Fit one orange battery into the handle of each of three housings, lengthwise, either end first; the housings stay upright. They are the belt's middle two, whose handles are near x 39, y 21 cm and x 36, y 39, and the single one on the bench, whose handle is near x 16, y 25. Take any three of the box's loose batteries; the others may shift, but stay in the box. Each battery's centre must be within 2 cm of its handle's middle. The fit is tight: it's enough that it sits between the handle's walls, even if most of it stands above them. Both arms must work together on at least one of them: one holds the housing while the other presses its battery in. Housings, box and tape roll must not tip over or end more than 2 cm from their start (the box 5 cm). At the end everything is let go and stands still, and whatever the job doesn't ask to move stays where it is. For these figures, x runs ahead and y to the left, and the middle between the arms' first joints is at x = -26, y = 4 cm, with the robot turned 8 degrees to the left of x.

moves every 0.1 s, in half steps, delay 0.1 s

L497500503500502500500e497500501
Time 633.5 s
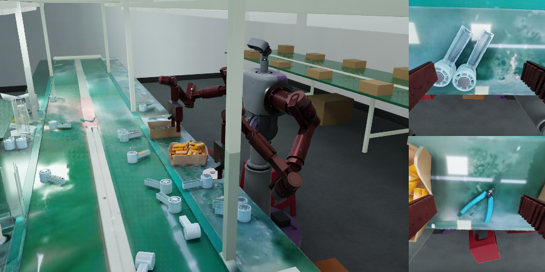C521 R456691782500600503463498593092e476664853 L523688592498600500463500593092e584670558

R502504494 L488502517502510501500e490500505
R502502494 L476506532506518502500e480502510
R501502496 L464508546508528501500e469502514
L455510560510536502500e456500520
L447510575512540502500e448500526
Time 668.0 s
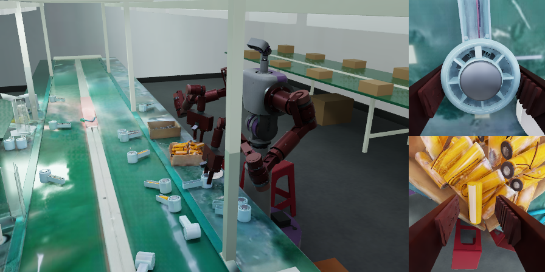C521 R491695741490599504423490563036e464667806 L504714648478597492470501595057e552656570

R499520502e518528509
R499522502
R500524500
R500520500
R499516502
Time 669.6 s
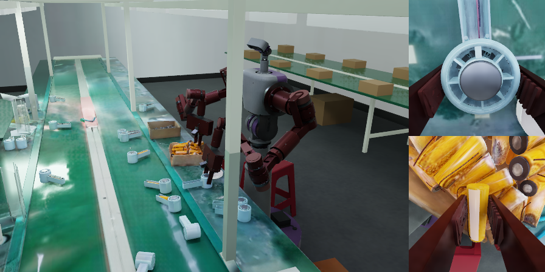C521 R490701741489599503422490562021e468673808 L504714648478597492470501595057e552656570

R497452473495512492490
R493446449488522481490
R497470467492512487490
R500494494
hold
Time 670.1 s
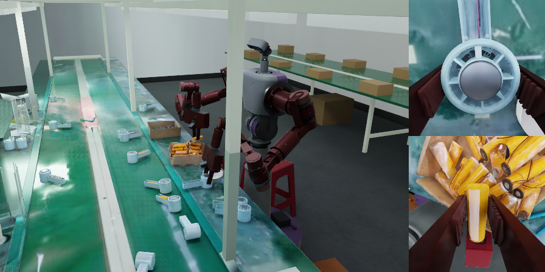C521 R489690735498600498429500570021e466671802 L504714648478597492470501595057e552656570

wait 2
R499498491e499500496
R492494469496502499490e501498481
R485490441491506495490e503500467
R478484415488508491490e505498451
R472482394489508490490e509494435
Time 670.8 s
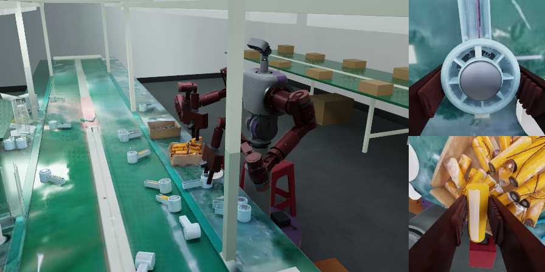C521 R488690729500600496430503571021e467671798 L504714648478597492470501595057e552656570

R471482381489508490490e513492424
R470486372487510489490e517490417
R469492368489512490490e523488415
R473498369493510491490e529486408
R479508375495508490490e533484408
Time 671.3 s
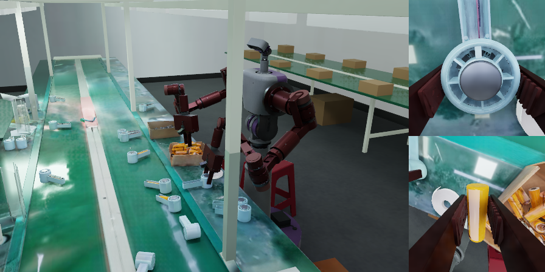C521 R479686696509598484438518576021e471668778 L504714648478597492470501595057e552656570

R485518384499508491490e538482414
R493528395503506492490e541482417
R502534407504504495490e542482426
R508538424506502496490e542484437
R513538441505500498490e539486446
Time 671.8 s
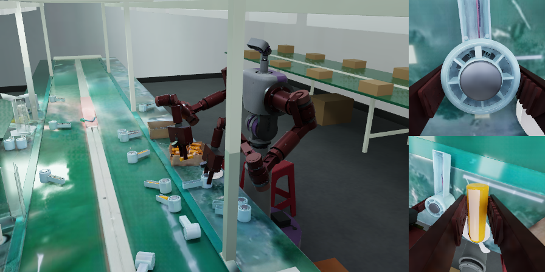C521 R475693664515597484445522580021e481663754 L504714648478597492470501595057e552656570

R514534454505500498490e532490458
R513526469e524490468
R508514484503500499490e515494482
R504506495e507496492
hold
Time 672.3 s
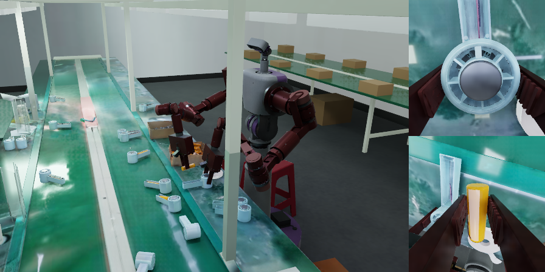C521 R477700655517598487445520581021e488661745 L504714648478597492470501595057e552656570

hold
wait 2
R504502489500502500490
R508504477498506499490
R510504474499506497490
R506504483
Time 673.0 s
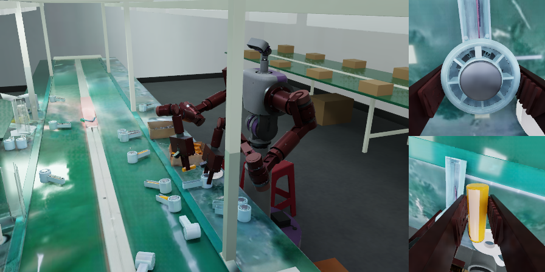C521 R479701652517598486448521583021e490660743 L504714648478597492470501595057e552656570

R508504484498504499490
R510506478497508497490
R509508476497508497490
R509508476497506497490
R511510476497508497490e522502487
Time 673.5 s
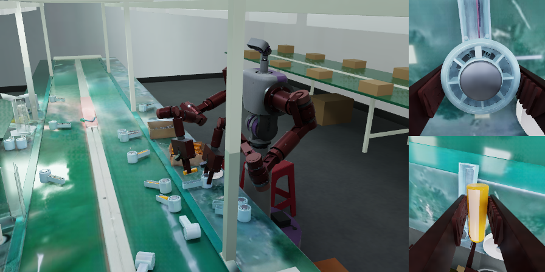C521 R480702646518597483453524585021e492659740 L504714648478597492470501595057e552656570

R509508482499508497490e522504487
R508510484499506497490
R506510483497506497490
R507508486497506497490
R507508488499508497490
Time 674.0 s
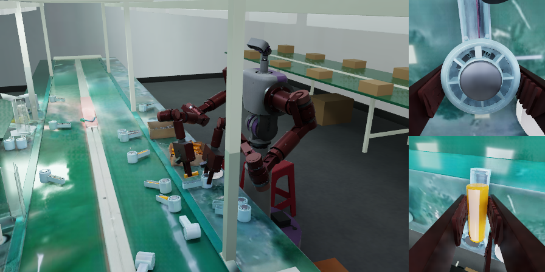C521 R482704641519596479459527587021e495659738 L504714648478597492470501595057e552656570

R504510489499508497490
R503510492499506497490
R503510497
R500512500
R500512500
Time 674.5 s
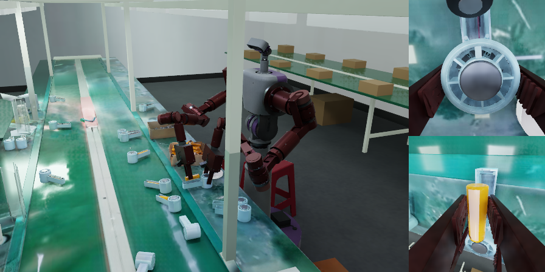C521 R483706639520595478465528589021e496660738 L504714648478597492470501595057e552656570

R500510500
R500506500
R500506500
R500508500
R500508500
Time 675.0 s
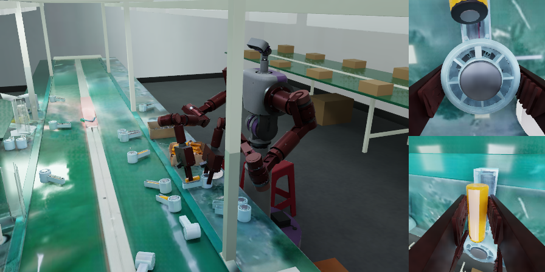C521 R483709639520595477465528589021e496661738 L504714648478597492470501595057e552656570

R500506500
R502504501
R502502501500500500514
R499500502500500500509
hold
